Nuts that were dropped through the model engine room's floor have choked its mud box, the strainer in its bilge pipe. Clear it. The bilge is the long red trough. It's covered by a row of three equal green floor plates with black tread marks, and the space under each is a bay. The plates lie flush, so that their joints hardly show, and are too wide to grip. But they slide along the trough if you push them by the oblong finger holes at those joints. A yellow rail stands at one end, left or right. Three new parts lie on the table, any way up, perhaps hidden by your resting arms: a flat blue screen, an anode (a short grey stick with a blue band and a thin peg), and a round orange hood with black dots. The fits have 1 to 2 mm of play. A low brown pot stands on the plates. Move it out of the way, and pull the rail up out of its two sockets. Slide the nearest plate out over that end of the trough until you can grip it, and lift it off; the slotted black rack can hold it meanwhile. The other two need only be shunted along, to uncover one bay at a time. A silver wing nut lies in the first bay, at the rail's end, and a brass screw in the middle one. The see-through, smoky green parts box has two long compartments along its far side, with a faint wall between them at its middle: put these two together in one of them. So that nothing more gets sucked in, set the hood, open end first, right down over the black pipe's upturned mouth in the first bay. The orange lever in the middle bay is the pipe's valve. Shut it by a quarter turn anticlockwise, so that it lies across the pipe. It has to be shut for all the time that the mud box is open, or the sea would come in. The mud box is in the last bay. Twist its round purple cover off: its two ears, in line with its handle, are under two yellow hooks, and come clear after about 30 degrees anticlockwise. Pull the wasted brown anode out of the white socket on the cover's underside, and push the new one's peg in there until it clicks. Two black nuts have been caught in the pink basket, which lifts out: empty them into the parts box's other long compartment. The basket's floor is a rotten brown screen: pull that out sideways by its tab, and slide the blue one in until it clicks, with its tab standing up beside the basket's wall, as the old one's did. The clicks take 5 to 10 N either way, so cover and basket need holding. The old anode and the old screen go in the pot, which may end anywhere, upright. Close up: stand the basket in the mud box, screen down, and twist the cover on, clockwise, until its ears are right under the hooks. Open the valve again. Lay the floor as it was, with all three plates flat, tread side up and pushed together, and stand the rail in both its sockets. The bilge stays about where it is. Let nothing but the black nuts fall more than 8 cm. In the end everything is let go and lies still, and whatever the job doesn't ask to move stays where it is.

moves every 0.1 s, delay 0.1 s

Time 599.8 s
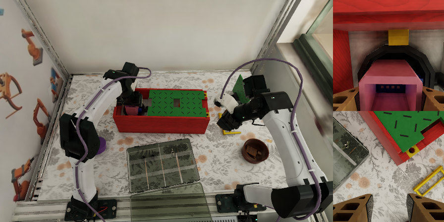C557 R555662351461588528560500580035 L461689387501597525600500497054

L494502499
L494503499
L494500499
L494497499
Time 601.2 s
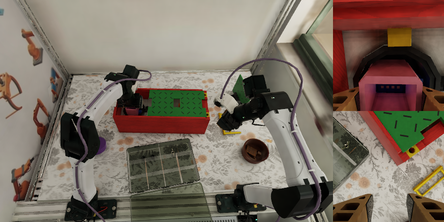C557 R555662351461588528560500580035 L461692387501597525600500496054

L494493499
L495494499
L495494499
L494494499
L494494499
L496495499
L497497499
L500501499
L502504498
L503505498
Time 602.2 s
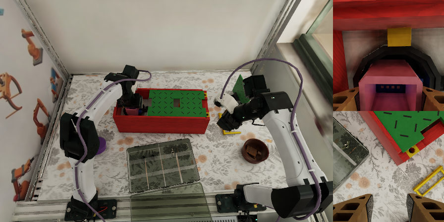C557 R555662351461588528560500580035 L461692387502597526600499495054

L504508498
L505510498
L507512497500498501490
L507512497
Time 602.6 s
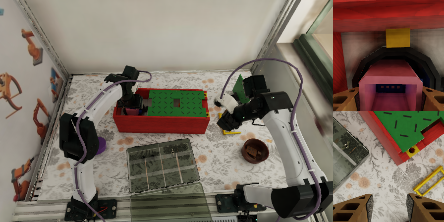C557 R555662351461588528560500580035 L461694387501596527600500495054

L509510498
L510507498
L510505497
L509504498
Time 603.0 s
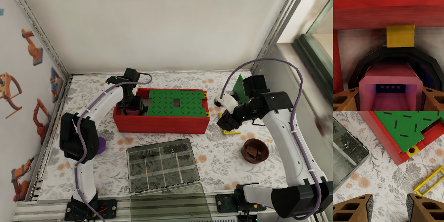C557 R555662351461588528560500580035 L461696387500596527600501496054

L508503498
L508503498
L508503498
L508503498
L508503498
L508503498
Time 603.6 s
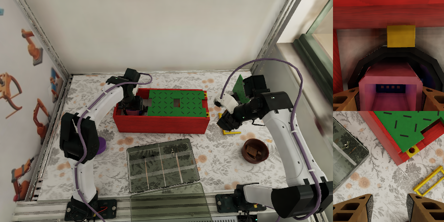C557 R555662351461588528560500580035 L461696387500596527600501497054

L507503498
L506503499
L504503500
L503503500
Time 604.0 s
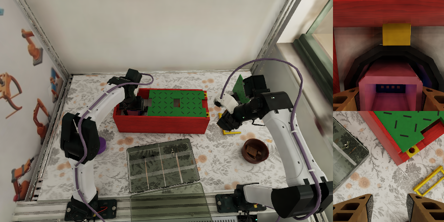C557 R555662351461588528560500580035 L462696387499596527600501498054

L503503500
L503503500
L503503500
L504503500
L503503500
L503503500
L503503500
L503503500
L503503500500500499514
L503503500500500499507
L503503500500500499506
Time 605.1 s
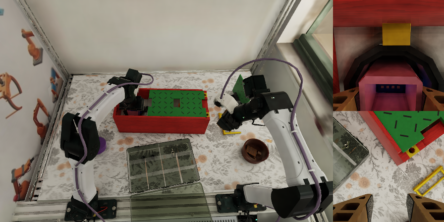C557 R555662351461588528560500580035 L462696387499596527600501498058

L503502500
L502501500
L502501500
L502501500
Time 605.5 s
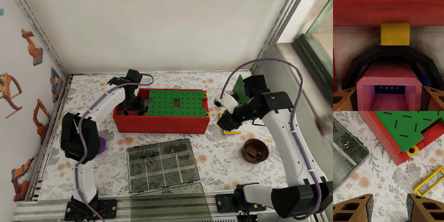C557 R555662351461588528560500580035 L462696387499596528600501498061

hold
L502501500
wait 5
L501498500
L501494500
L501484499
L501473500
L501461500
L500456498
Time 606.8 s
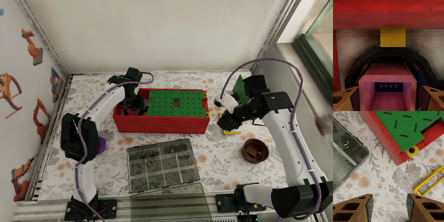C557 R555662351461588528560500580035 L463690388500595530600500498061

L496457492497500501500
L492460487495500502500
L483466479493499502500
L475470472492499502500
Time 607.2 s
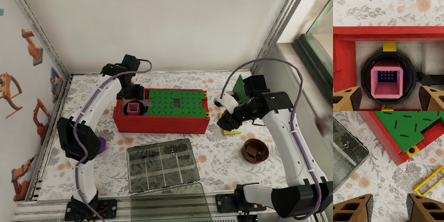C557 R555662351461588528560500580035 L463676389502594534600499498061

L467478466491498503500
L461476463492497502500
L462472465495497501500
L461477462495498500500
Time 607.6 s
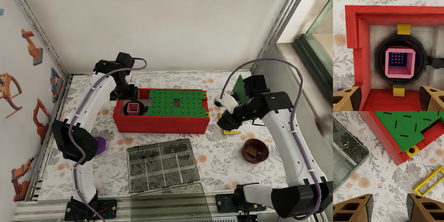C557 R555662351461588528560500580035 L456671382499596527600501502061

L462486461494499500500
L470493468494500500500
L470495469495500500490
L469496468495500499490
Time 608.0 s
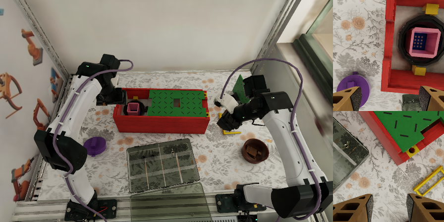C557 R555662351461588528560500580035 L445669372496597522600502506056

L470497469495500499494
L469498470494500499500
L470503469492500499500
L472507469491501499500
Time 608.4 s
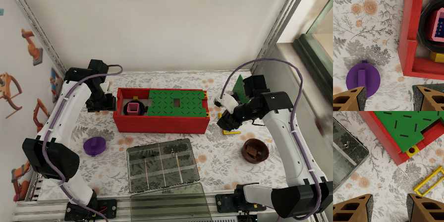C557 R555662351461588528560500580035 L437670365496598518600502509050

L473512469490501498500
L474516469488501498500
L475519469487501498500
L478522472486501497500
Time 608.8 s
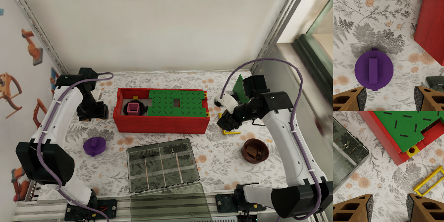C557 R555662351461588528560500580035 L428677358496600507599503512050

L482521474486501497500
L485518478488501496500
L490514482490502497500
L492514485491502497500
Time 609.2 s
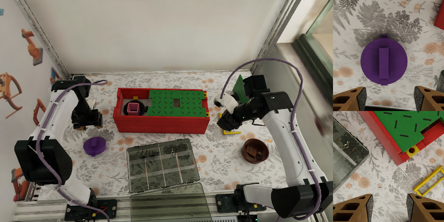C557 R555662351461588528560500580035 L421684351497600495599504514050

L494514488491502497500
L494514489492501497500
L495513490492501497500
L496511491493501497500
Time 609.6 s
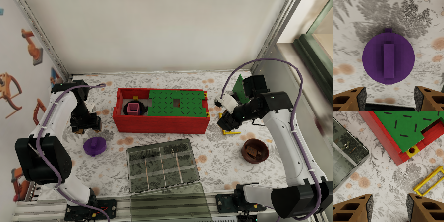C557 R555662351461588528560500580035 L419688349498599489599504513050

L496510492494501497500
L497509492494501497500
L497509492494501497500
L498509493495501497500
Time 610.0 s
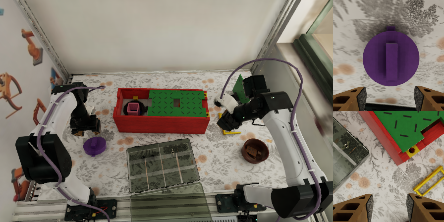C557 R555662351461588528560500580035 L418691348498599487599504513050

L499508493495501497500
L499505493495501497500
L499503494496501497500
L500502493496501497500
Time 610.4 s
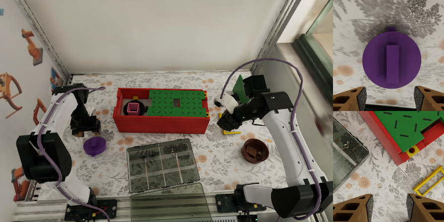C557 R555662351461588528560500580035 L418692348498599486599503513050

L500502493496501497500
L500502493496501497500
L500502493496501497500
L500502493495501497500
L500501492495500497500
L500501492495500497500
L500501492495500497500
L499501492495501497500
L499501492495500497500
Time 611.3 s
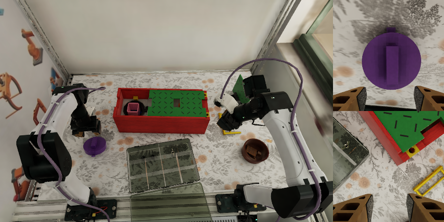C557 R555662351461588528560500580035 L418692348499599486599503513050

L500500493496501498500
L501500493496501498500
L501500493496501498500
L501500493496501498500
L501500493496501498500
L501500493496501498500
L500499493496501499500
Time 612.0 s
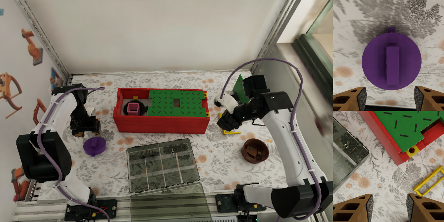C557 R555662351461588528560500580035 L418693348500599486599502513050

L500499493497500499500
L500498494
L500498496
L500498496
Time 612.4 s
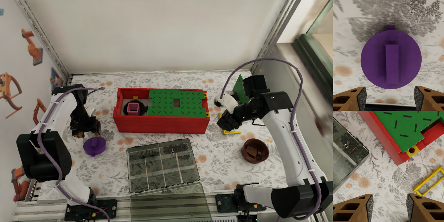C557 R555662351461588528560500580035 L418693347501599484599501513050

L500498496
L500498496
L500498496
L499499496
L499499497
L499499497
L500499497
L500499497
L500499497
L500499497
L500499497
L500499497
L500499498
hold
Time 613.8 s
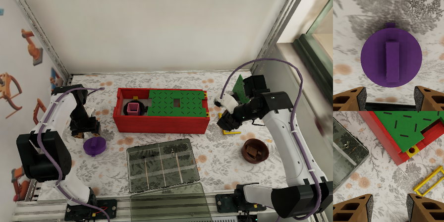C557 R555662351461588528560500580035 L418693346501599483599501513050

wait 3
L500502500
L501505500501501501500
L501513501502501503500
L502518504505501504500
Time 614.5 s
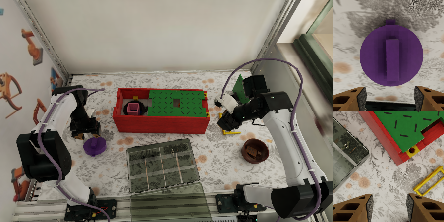C557 R555662351461588528560500580035 L418695344501598480599501513050

L501521509507501505500
L501519514510501505500
L500515516511501505500
L498510516510500505500
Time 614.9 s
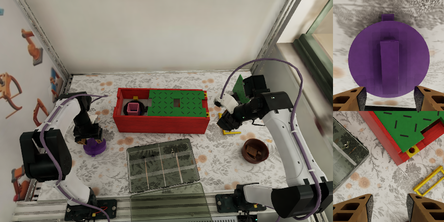C557 R555662351461588528560500580035 L420702343501598479599501511050

L497507516510500505500
L497505516509500505500
L497506513508500505500
L498506513507500505500
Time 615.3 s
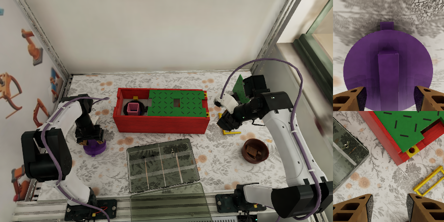C557 R555662351461588528560500580035 L419705343500598481599502511050

L498504512507500504500
L498504512507500504500
L498506511506499504500
L498504511506500504500
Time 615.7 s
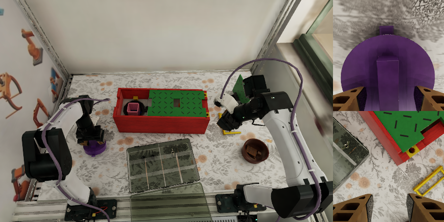C557 R555662351461588528560500580035 L419707344500598483599502511050

L498502511506499504500
L498502511506499504500
L498502511506500504500
L498502511506500504500
L498502511506500504500
L498501511506500504500
L498502511506500504500
L498501510505499503500
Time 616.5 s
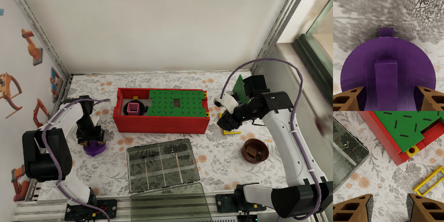C557 R555662351461588528560500580035 L419707344499599484599503511050

L498500508504499503500
L498500507504499503500
L498500507503499503500
L498500506503499503500
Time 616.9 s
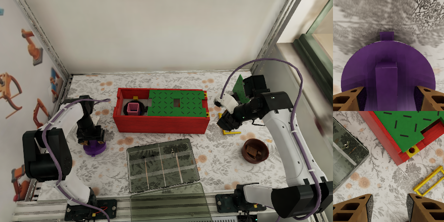C557 R555662351461588528560500580035 L419708345499599485599503511050

L498500506503499503500
L498499506503499503500
L498499506503499503500
L498500506503499503500
L498500506503500503500
L498499506503500502500
L498499506503500502500
L498499506503500502500
L498499508504499504500
L497499510505499505500
L498499509505499504500
L498498507504499503500
L499498503502499501500
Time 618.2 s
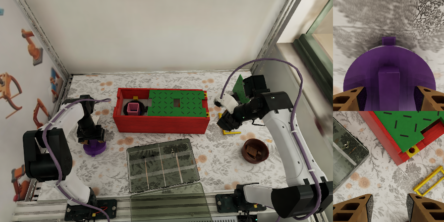C557 R555662351461588528560500580035 L419708346497599487599505511050

L500498501500500500500
L500498501
L500498501
L500498501
L500498501
L500498501
L500498501
L500498501
L500498501
L500498501
hold
L500498501
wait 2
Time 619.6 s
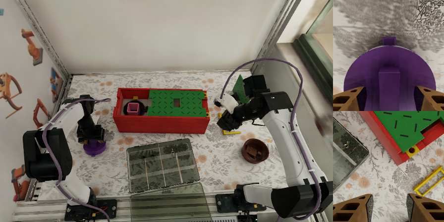C557 R555662351461588528560500580035 L419708346497599487599505511050

hold
hold
L500500500501500500460
L500500500501500500460
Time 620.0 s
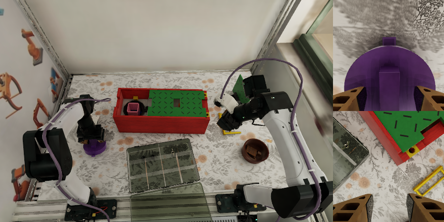C557 R555662351461588528560500580035 L419707346497599487599505511040

L500500500501500500470
L500500500501500500483
L500500500501500500483
L500500500501500500483
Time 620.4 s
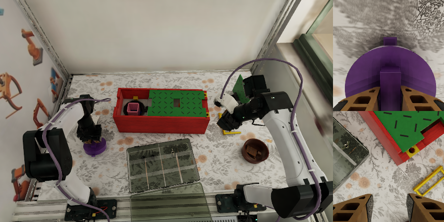C557 R555662351461588528560500580035 L419707346496599487599505511018

hold
hold
hold
hold
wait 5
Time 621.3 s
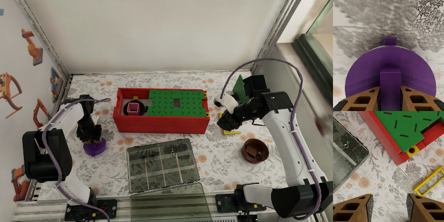C557 R555662351461588528560500580035 L419707346496599487599505511018

hold
L500496500
L500492500
L500483500
L500474500
L500460501
L501451500
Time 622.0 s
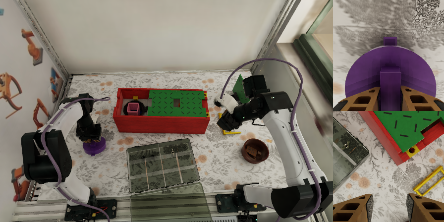C557 R555662351461588528560500580035 L419703347496599489599505511018

L504446500501498501490
L508445497502497501490
L513442500505495502490
L516439503509494502490
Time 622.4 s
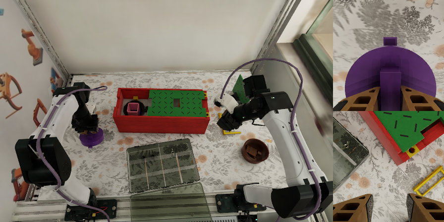C557 R555662351461588528560500580035 L420689351496600495599505513018

L516439506513492502490
L515442507515491502490
L517447511517489502490
L521451517518487501490
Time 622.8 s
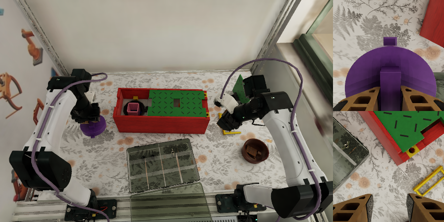C557 R555662351461588528560500580035 L427668355495599513598503519018

L525461523517485499490
L526468527515483498490
L524477529513483498490
L526486533511483497490
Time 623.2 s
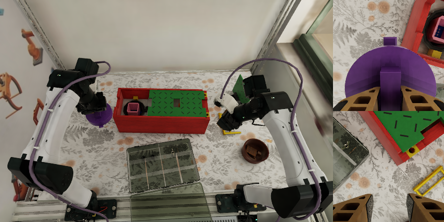C557 R555662351461588528560500580035 L435657360495596528596497528018

L528494537510482497490
L524496535509484497490
L526498539509484497490
L528500542509484496490
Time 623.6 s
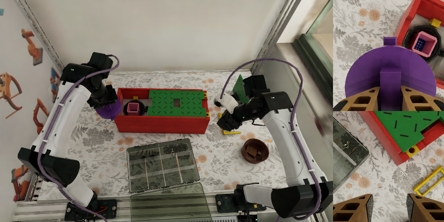C557 R555662351461588528560500580035 L444655367493594532591492541018

L523500539508486497490
L524509537505486498490
L525514537503486498490
L520513531502489499490
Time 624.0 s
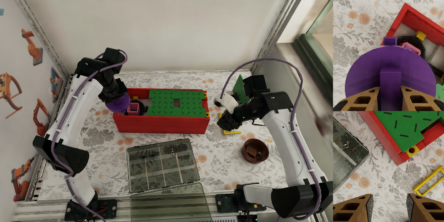C557 R555662351461588528560500580035 L451657375493594535586488550018

L517520526500490500490
L513521520500491501490
L512521520500492501490
L513520520501493501490
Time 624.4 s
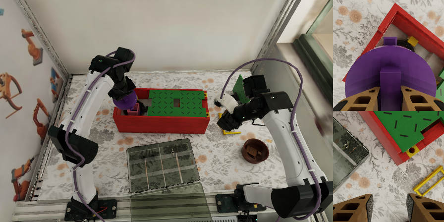C557 R555662351461588528560500580035 L457663380491595531581489557018

L509513519502494501490
L507511518504495501490
L506510517505496501490
L506512517504497501490
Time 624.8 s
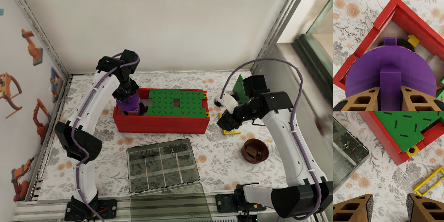C557 R555662351461588528560500580035 L459667382491595530579489560018

L505514515503497501490
L505514515503498501490
L505513514503498501490
L504513513503498501490
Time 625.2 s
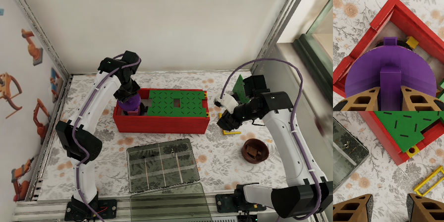C557 R555662351461588528560500580035 L459669382490595529578489561018

L504513513503499501490
L504511512503499502490
L503506512504499501490
L503503512504499501490
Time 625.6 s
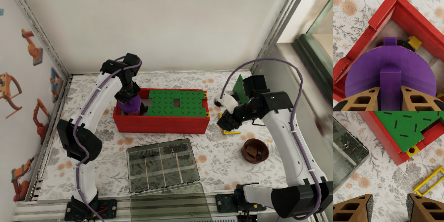C557 R555662351461588528560500580035 L459672383490595528578490562018

L503503511504499501490
L502502510504499501490
L502502510504499501490
L502502510504499501490
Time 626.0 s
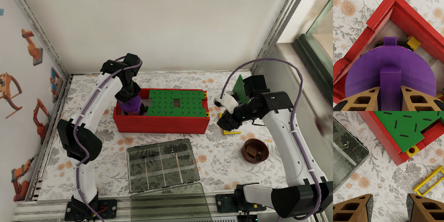C557 R555662351461588528560500580035 L459672383490595529578489562018

L502501510504499501490
L502500510504499501490
L502500510504499501490
L502500510504499501490
L502500510504499501490
L502500510504499501490
L502500510504499501490
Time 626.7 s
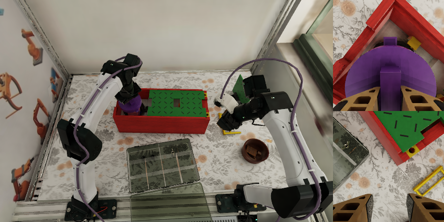C557 R555662351461588528560500580035 L459672383490595529578489562018

L502500509503499501490
L502501507
L501502505
L501502505
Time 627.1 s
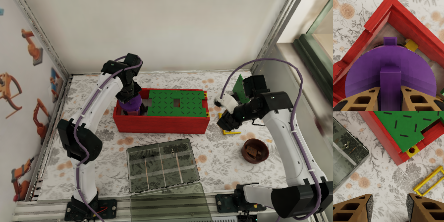C557 R555662351461588528560500580035 L460672384490595531578489562018

L501502505
L501502505
L501502504
L501502504
L501502504
L501502504
L501502504
L501502504
L502502504
L501501503
